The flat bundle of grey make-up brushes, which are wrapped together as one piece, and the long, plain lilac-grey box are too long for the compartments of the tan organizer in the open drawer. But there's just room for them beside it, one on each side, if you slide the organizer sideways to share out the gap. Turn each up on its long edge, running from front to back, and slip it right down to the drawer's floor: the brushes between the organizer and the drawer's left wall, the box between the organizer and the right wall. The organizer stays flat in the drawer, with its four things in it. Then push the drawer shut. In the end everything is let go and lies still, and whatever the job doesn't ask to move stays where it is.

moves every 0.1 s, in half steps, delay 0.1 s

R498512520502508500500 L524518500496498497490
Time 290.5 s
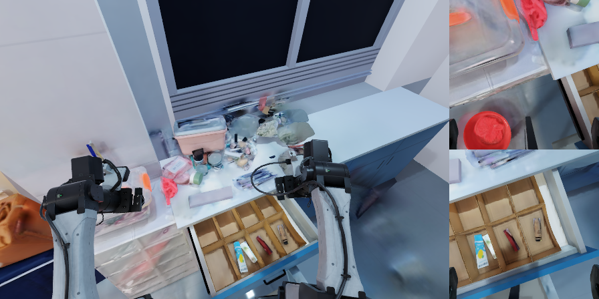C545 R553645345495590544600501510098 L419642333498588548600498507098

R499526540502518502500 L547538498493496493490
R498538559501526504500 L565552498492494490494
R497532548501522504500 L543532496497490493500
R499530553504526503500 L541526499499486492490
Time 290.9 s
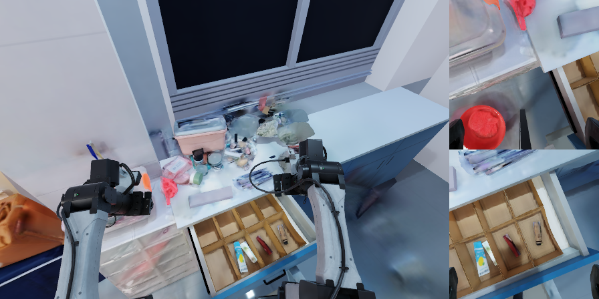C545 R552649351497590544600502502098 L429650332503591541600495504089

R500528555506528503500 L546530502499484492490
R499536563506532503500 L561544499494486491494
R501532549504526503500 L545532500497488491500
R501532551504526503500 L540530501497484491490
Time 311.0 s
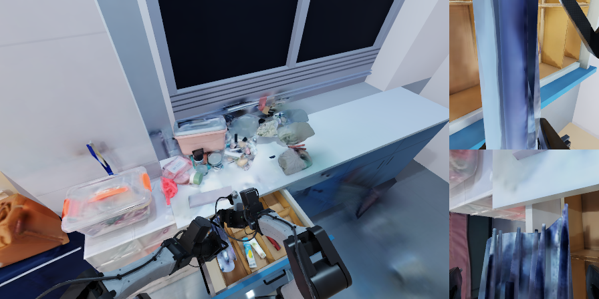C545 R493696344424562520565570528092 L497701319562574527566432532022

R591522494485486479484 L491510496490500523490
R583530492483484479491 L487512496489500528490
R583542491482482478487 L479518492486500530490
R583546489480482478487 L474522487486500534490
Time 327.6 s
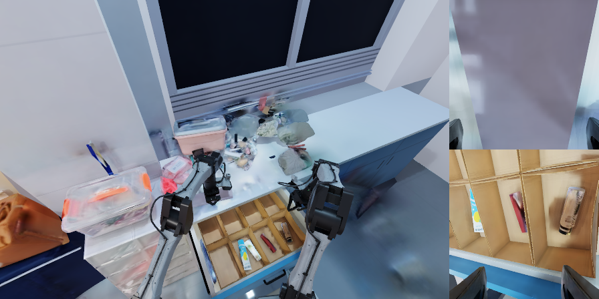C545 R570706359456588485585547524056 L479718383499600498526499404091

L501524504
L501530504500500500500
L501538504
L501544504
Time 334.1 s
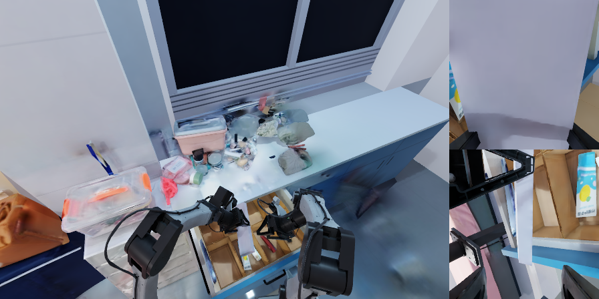C545 R531692326430571492571571503056 L517710342567574502574433510054

R497498504 L519468506507502493504
R499498504 L517468505507502493500
R499498504 L519468506509502494490
R499498504 L517470505507500493490
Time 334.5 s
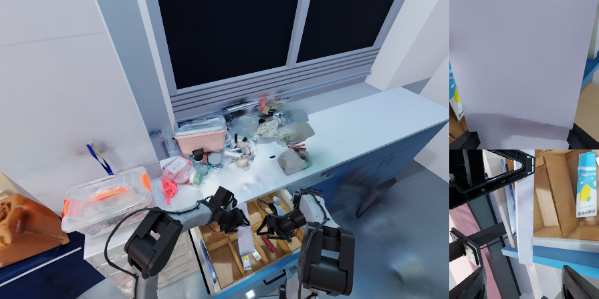C545 R531692326430571492571571503056 L517709342567574502574433510054

R499498504 L517472507507500493504
R499498504 L515474507507500493500
R499498504 L515474509507500493500
L515474509507500493490
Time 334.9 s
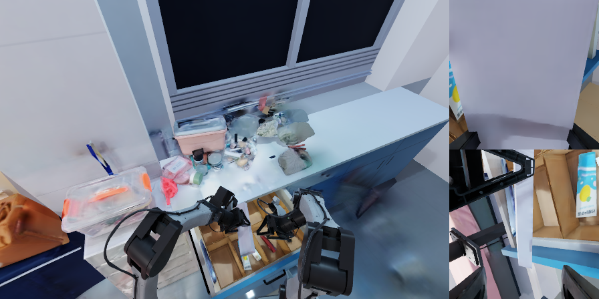C545 R531692327430571493571571503056 L517709342567574502574433510054

L515474507507500493490
L515474509507500493504
L515474507507502493500
L515474507507502493500
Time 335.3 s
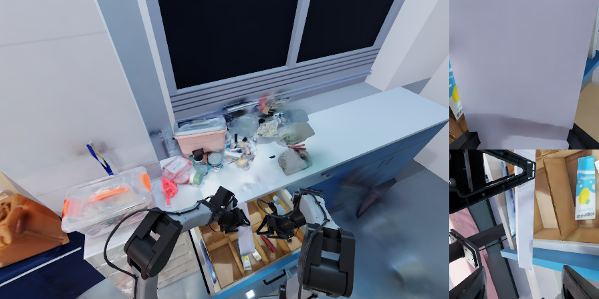C545 R531692327430571494571570504056 L517709342567574502574433510054

L515474507507502493490
L515474507507500493504
R482520497498500502500 L515474507507500493500
R467538494 L513476506507500493500
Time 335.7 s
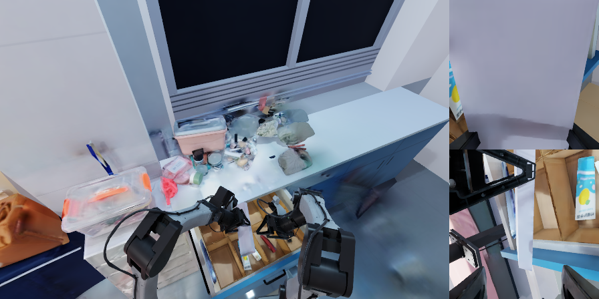C545 R530693327430571494571571504056 L518708342568574502573433510054

R454550494495500503500 L511482506507502495500
R455552504497504504500 L509484506505500495500
R463546514499506504500 L509486506505500497500
R469542515499506504500 L509486506
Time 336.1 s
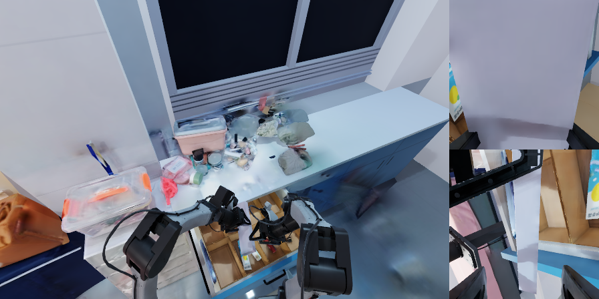C545 R522700324429569490570572503056 L518708342568573503573432509054

R479532515 L509486506505500497490
R484524511 L509486504505500497504
R488518510 L509486506505500497500
R490518508 L509486506505500497500
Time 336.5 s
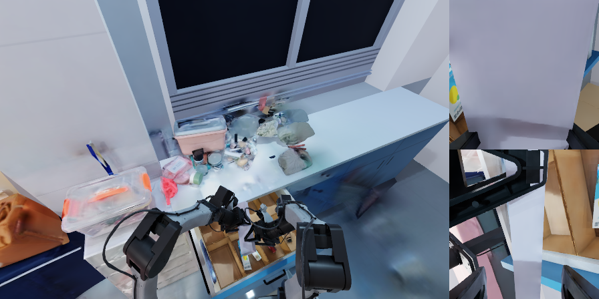C545 R519703325428569491569573502056 L518708342568573503573432509054

R493514505 L507486505
R497512504 L507486505505500497500
R500510502498502500460 L507486505
R500510502498500500460 L507486505
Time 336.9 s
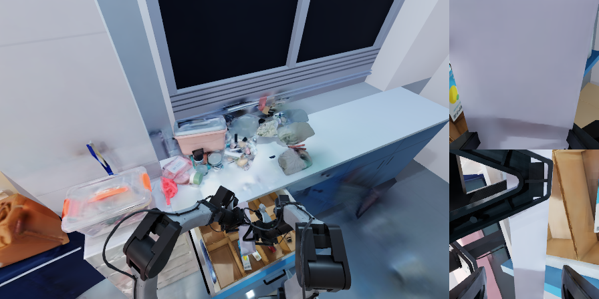C545 R518704326428569492569573502037 L518708342568573503573432509054

R500510500498500500463 L507486505
R498508500498500502483 L507486507
R498508500498500502491 L507488505
R498508500498500502491 L507488505
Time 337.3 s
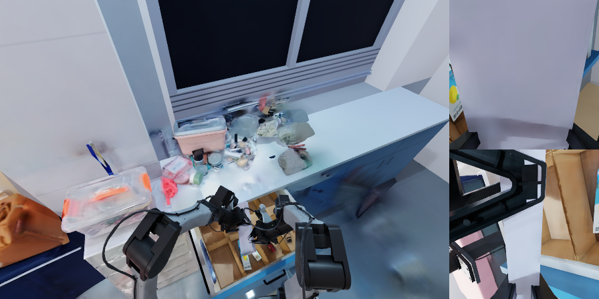C545 R518704326428569492569572502010 L518707342568573503573432509054

R498508500498500500491 L507488505505500497539
R498508500 L507488505505500497539
R500508500 L507488505503500496522
R502508502 L506490503
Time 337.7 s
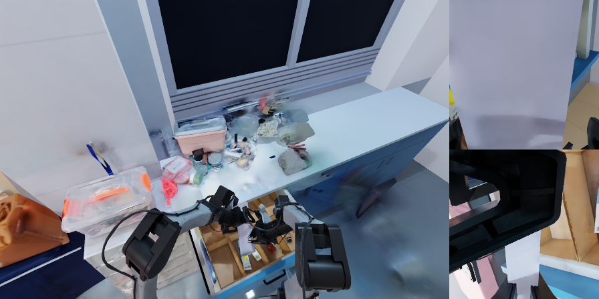C545 R518705325428569492569573502009 L518707342569573503572431508092

R502506502 L486472501
R502506502 L465454500
R509506506499498496492 L452448485503498505500
R519506509499496492492 L444458474502498511500
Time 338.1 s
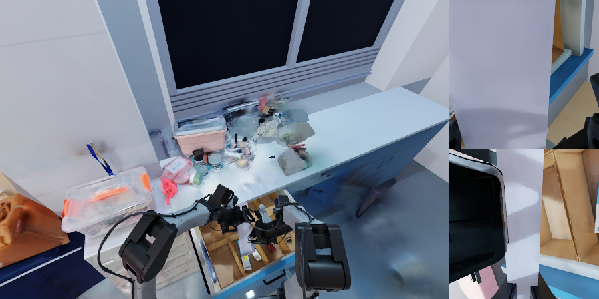C545 R518705325428569492569573502009 L516700342570571505570429507092

R547506521499490482492 L451494446500496520487
R572504531499484469492 L456526429497494530487
R576502530500484467492 L463542434496492532493
R584504521498480463492 L472542430498490534489
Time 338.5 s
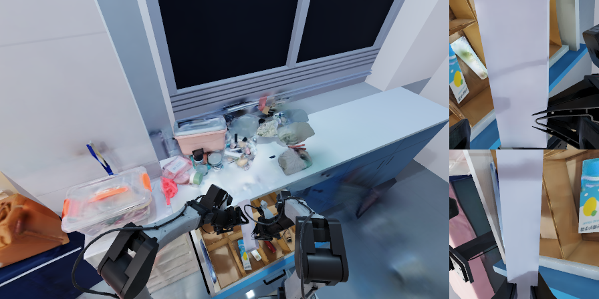C545 R525704331435576491575565505009 L511696334566575507575434505080

R589506514495478460492 L472542430500488536489
R583506511494478464492 L471538438500486535494
R587506514495478462492 L469538437502484535489
R591504512493476460492 L465542437502482537489
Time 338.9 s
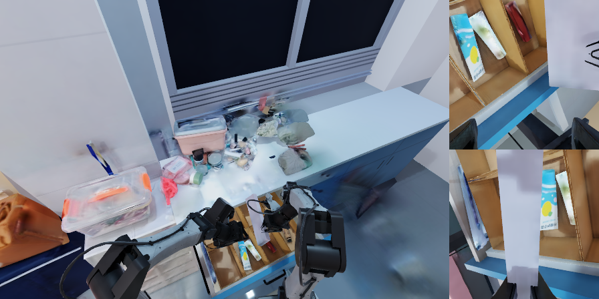C545 R535704336449585488584552512009 L510699322556583509583444505064

R585504511492480464492 L466540441502482537495
R591504514493480462492 L464540439503482537489
R595504513491478460492 L460540438505480540489
R587504512491480462492 L459540444503480537494
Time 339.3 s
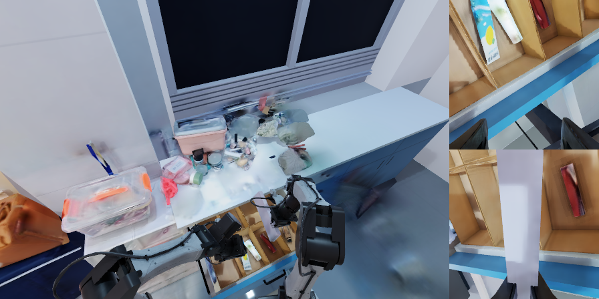C545 R547704340466593484591537519009 L510702310544589512589455507048

R593504515491478460492 L458538442503480539490
R597504515491478460492 L456540441505478540490
R591504514491480462492 L455538445505480538494
R596504517491480460492 L452538441507480540489
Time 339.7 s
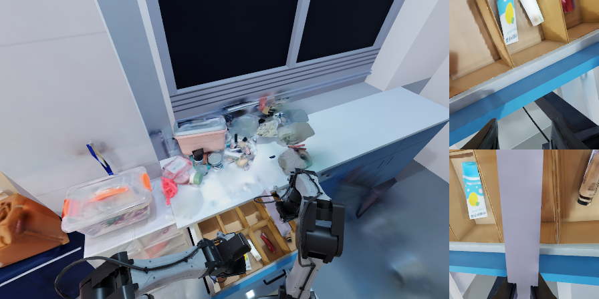C545 R558704345484597483594521527009 L509706298532594514594467509039

R600506518491480458492 L449536442509478542489
R593506517491482462492 L450534450509480540494
R596508519491482462492 L451538446509480542489
R598510522493480460492 L452536449511478543489
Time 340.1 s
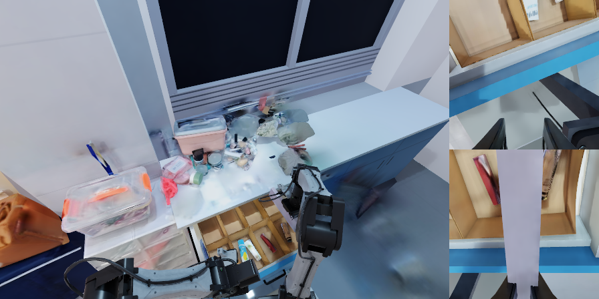C545 R569704349501598481594506534009 L506709287519597516597479512023

R591510523494482464492 L459530456511480539494
R584520521495486469492 L462532463512482537493
R573524521496488475492 L460532476512482533493
R565528522498490479492 L460534483513484531500
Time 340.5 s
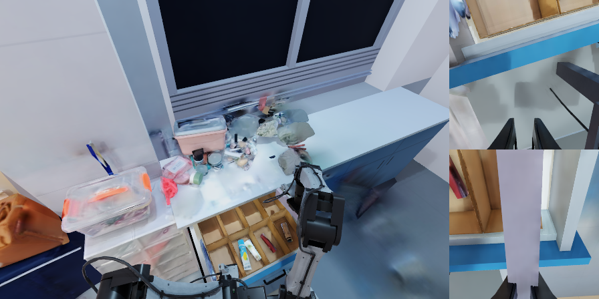C545 R578707352513597480592496540009 L505713278506598518598491517011

R556522518497492481492 L463526489512488526500
R548520517499494486492 L469526501510490522500
R542518514498496487492 L472526511511492518500
R538520513498498489492 L473528513511494516500
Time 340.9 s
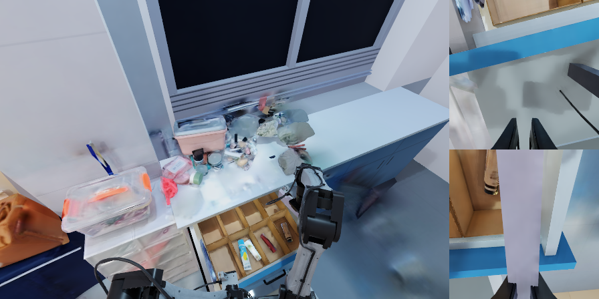C545 R582710353517596480590492542009 L503716275501598519598496520011

R539520511498498489492 L473530513511496516500
R537520511497498491492 L474532512510498514500
R537520509497498491492 L471534513509498516500
R535518508497498491492 L469534513509498516500
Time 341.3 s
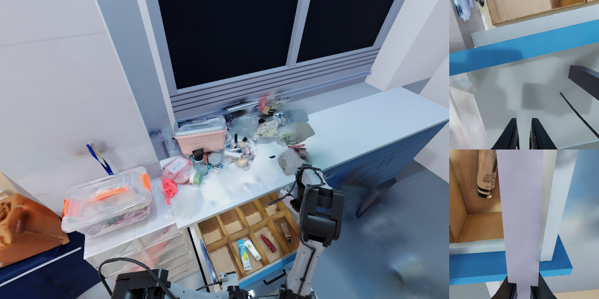C545 R583713354518596480590492542009 L504718275501598519598495521011

R531514506497498491492 L469528513509498516500
R528508505497498491492 L469524513509500516500
R526506503497500491492 L469520513509500516500
R526506503497500491492 L467520512509500516500
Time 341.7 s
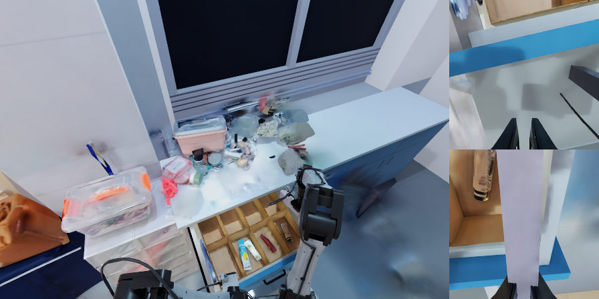C545 R584713355518596481590492543009 L504719275501598519598495521011

R526506501496500491492 L467520512509500518500
R526506501496500491492 L465520512509500518500
R526506501496500491492 L465518512509500518500
R524506500495500493492 L467518512509500518500
R524506500495500493492 L465518512509500518500
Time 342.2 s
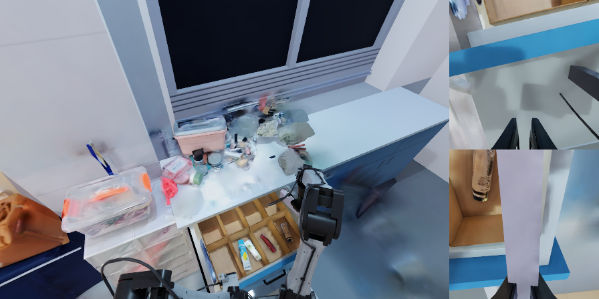C545 R585714355519596481590491543009 L504719275501598519598495521011

R520504500497500493492 L467518512509500518500
R516502499497498493492 L467518512509500518500
R516502499497498495492 L465518512509500518500
R516502499 L465518512509500518500
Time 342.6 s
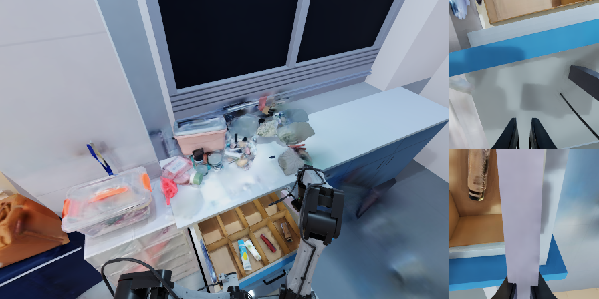C545 R585714355519596480590490542009 L504719275501598519598495521011

R514502499 L467518512509500518500
R514502499 L467518512509500516500
R514502499 L467518512509500516500
R514502499 L467518512509500516500
R514502499 L465516512509500518500
R512502500 L465516512509500518500
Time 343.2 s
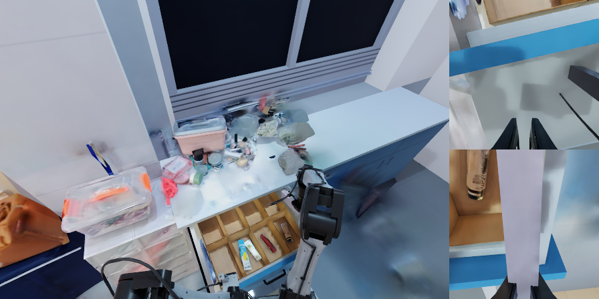C545 R586714355520596480590490543009 L504719275501598520598495521011

R510502500 L468514510509500516500
R504500501 L470512509507500516500
L470512509507500516500
L470512509507498516500
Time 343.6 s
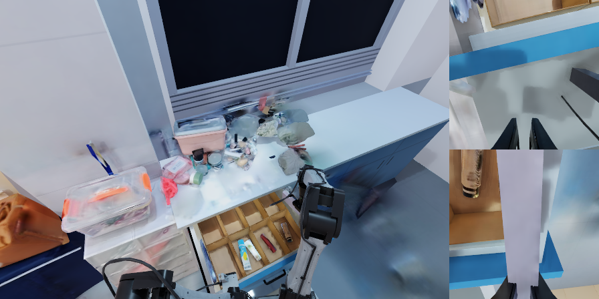C545 R587714355521596479590490543009 L504720275500598521598496521011

L470512509507498516500
L470512509505498515500
L472512507506500513500
L472510507506500513500
L472510507506500513500
L472510507506500513500
L472510507506500513500
L472510507506500513500
L472510507506500513500
R498514498 L472510507506500513500
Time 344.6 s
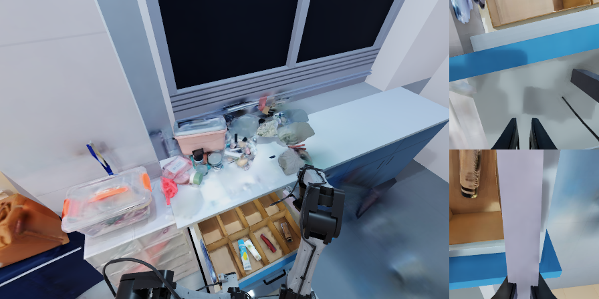C545 R587714355521596480590489543009 L503720275499598521598496521011

R499526496 L474510508506500513500
R499542496 L481506507504498511500
R499554496 L489502504503498507500
R499560496 L493500503
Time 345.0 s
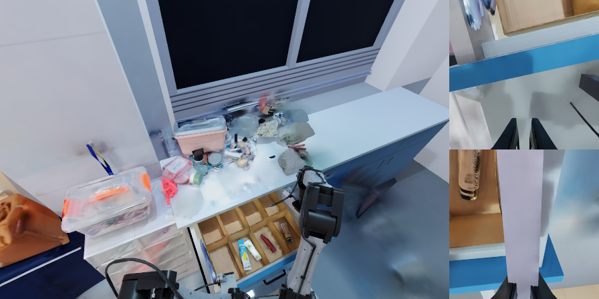C545 R587718355521595479590490543009 L500721276495597523598500521011

R500562500
R500562502
R500562502
R500562500
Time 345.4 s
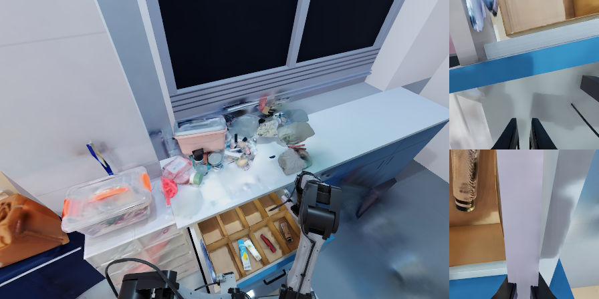C545 R587727355521595478590490543009 L500721276494597523598501522011

R498562500
R496552497
R497544495
R495534495
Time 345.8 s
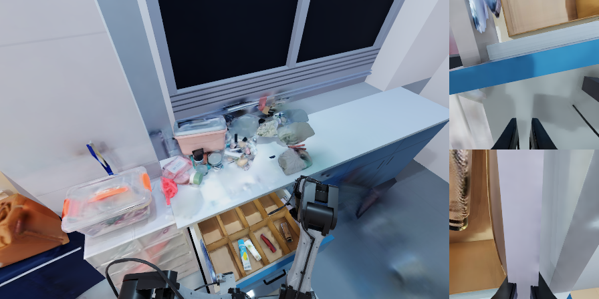C545 R588735355522595479590489543009 L500721276493597523598501522011

R495528493
R496522491
R494518491
R494514491500500502514
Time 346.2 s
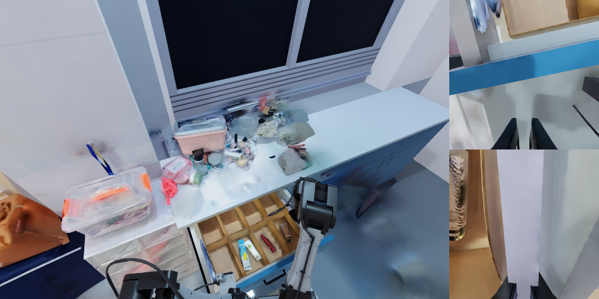C545 R588737356522595480590488543009 L500721276493597523598502522011

R494512491500500502512
R494510491500500502509
R497508493
R497492493
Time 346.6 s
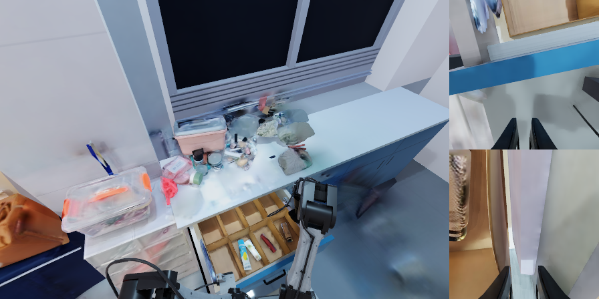C545 R587737355522595480590489543020 L500721276493597523598502522011

R495476493
R496444491
R494412491
R495386495
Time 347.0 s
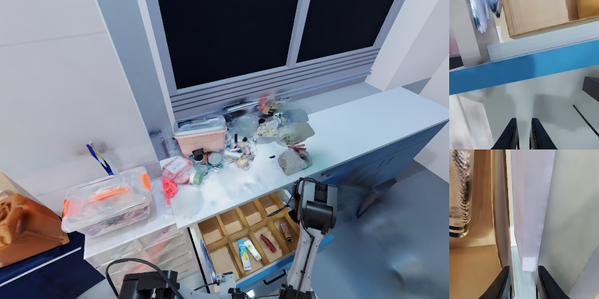C545 R587734354521595478590490543020 L500721276493597523598502522011

R494376499
R493396495
R488420486
R489452482
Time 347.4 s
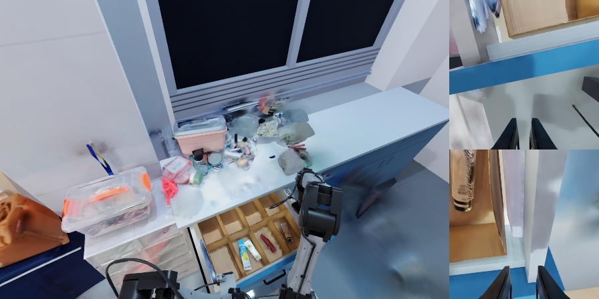C545 R588718356522596481589488543020 L500721276493597523598501522011

R489470482
R492478488
R493478495
R494480497
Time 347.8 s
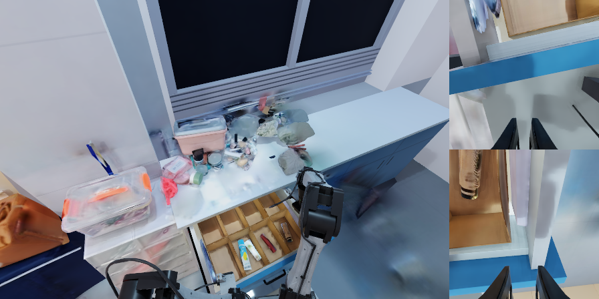C545 R587717354521595478590490543020 L500721276493597523598501522011

R496480499
R496480499
R496480499
R496480499
R496480499
R496480501
R496482499
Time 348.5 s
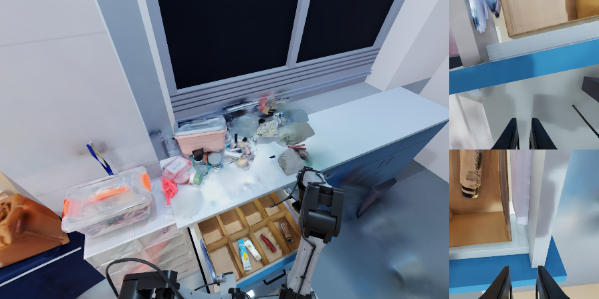C545 R587716354521595479590490543020 L500721276493597523598501522011

R496490497
R496496497
R496498497
R496498497
R496498497
R496498497
R496498497
R496498497
R496498497
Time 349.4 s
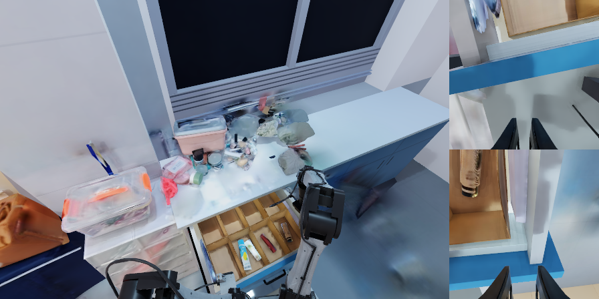C545 R587715354522595480590489543020 L500721276493597523598501522011

R496500497
R496502497
R496504497
R496504497
R496504497
R496480497498500500514 L500528500
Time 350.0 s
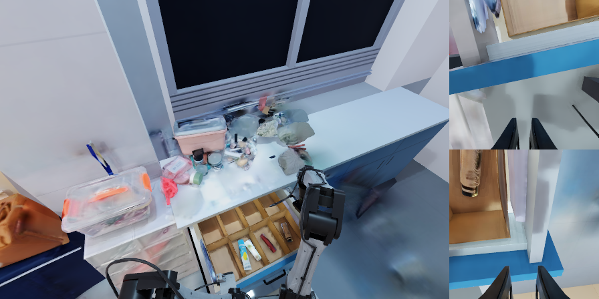C545 R587714354522596480590489543020 L500721276493597523598501522011

R496456497498500500514 L500556500
R498432500500500500522 L497572506502500500500
R499420504502500500515 L492572513504500499500
R498430502500500500515 L494548523507502495500
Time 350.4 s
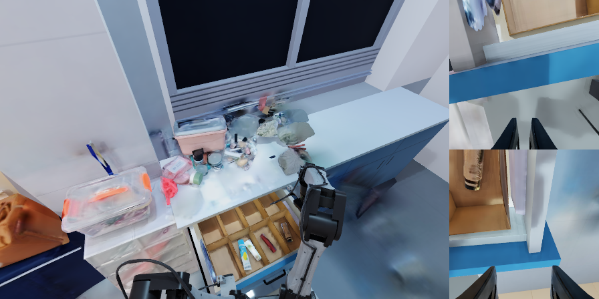C545 R587706355522596481590488543048 L498730276490597524597505522011

R495448495498500502508 L496530534507502493500
R494474491 L489516551507502495500
R495490493 L481510562509502497500
R496496497 L469508572510504500500
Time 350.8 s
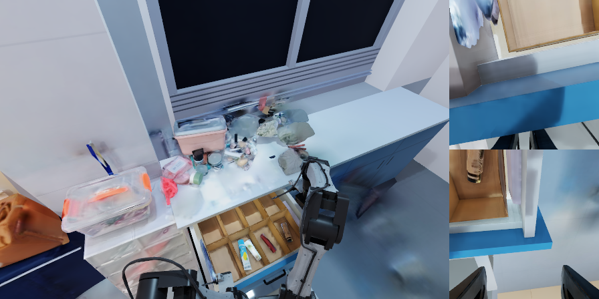C545 R587700354522595479590489543055 L498734281493597525597501523011

R497496504 L455504592518504503500
R499496506 L460498578517504505500
R499496506 L457496584519504507500
R499496508 L454494585521506508500
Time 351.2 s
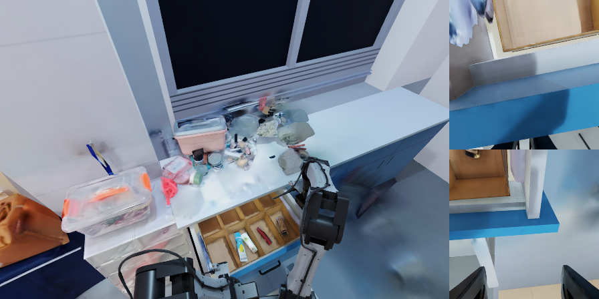C545 R587700353521595479590490543055 L494735291492596528597501523011

R501498508 L460494578517506505500
R501498508 L456492588521504506500
R501498508 L450492595523504506500
R499498508 L456490586521506506500
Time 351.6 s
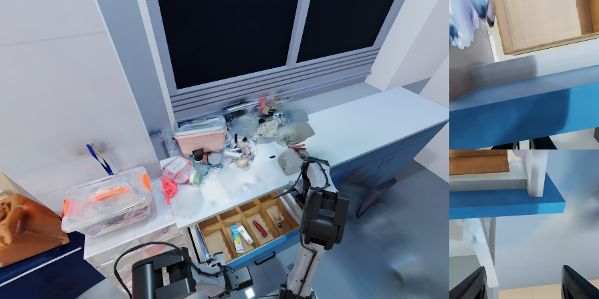C545 R587700353521595479590490543055 L489735301492595531597501523011

R499498508 L453488591523506506500
R499498508 L452488595525506509500
R499498508 L458488584523504506500
R499498508 L455488590523504508500
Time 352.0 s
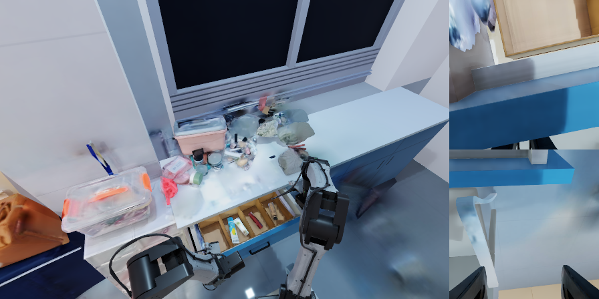C545 R587700353521595479590489543055 L484736312492593535597500523011

R499498506 L453488593525504509500
R499500506 L458488586523504508500
R499500504 L455490592525504509500
L454490597525504509500
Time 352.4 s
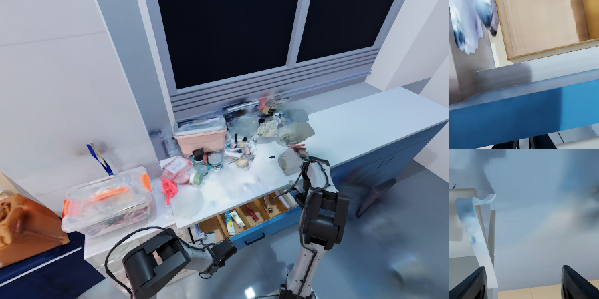C545 R587700354522595479590489543055 L479735322491591540598500522011

L458492588523502508500
L457492594525502509500
R497502504 L456490598525502509500
L466486589523502506500
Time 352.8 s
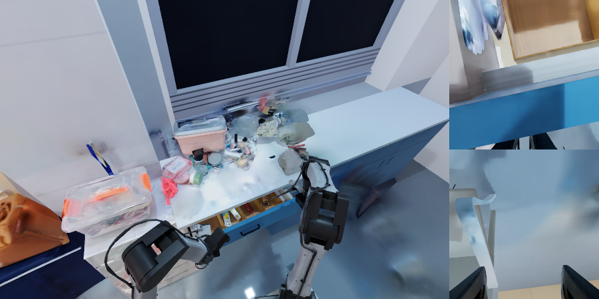C545 R587699354522595480590489543055 L473736332489590543598502521011

L469482596526502505500
L472480601526500503500
L472480599524500502500
L475478595524500502500
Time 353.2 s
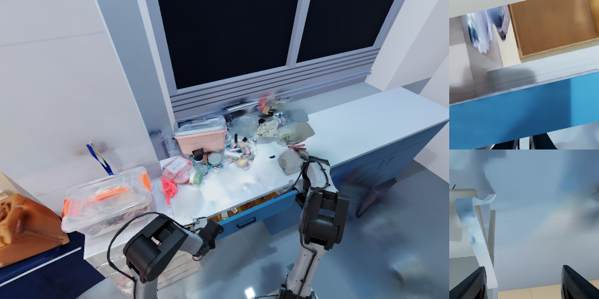C545 R587699354522595480590489543055 L468737341488588546598503521011

L480478586522500500500
L484478576520500500500
L487478573518500499500
L487478571517500497500
